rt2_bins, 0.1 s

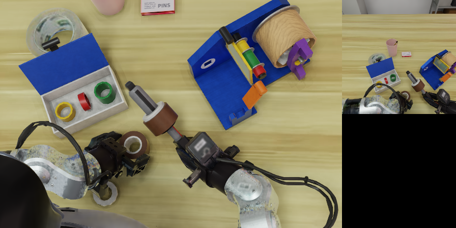R 202 -98 57, 55 68 -48, -75 65 7, 20. L 206 3 26, 47 -32 -82, -55 -83 0, 63. Camera 1 -204 877, 30 15 -94, 6 -99 -14

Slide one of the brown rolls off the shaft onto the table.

0 128 128 128 128 128 128 255 128 128 132 128 128 128 60
